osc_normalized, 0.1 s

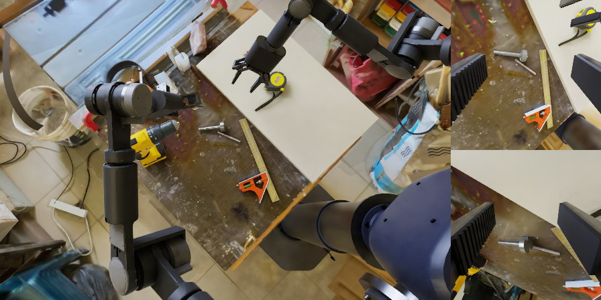R 564 -73 86, 10 41 -90, -87 -40 -28, 58. L 581 128 238, -8 -44 -90, -49 -77 42, 73. Camera 311 254 1087, 14 -13 -98, -70 -71 0

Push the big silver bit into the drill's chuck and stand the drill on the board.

[-0.030, 0.059, 0.002, 0.026, 0.091, -0.188, -0.61, 0.027, 0.121, 0.028, 0.003, -0.084, -0.212, -1.00]
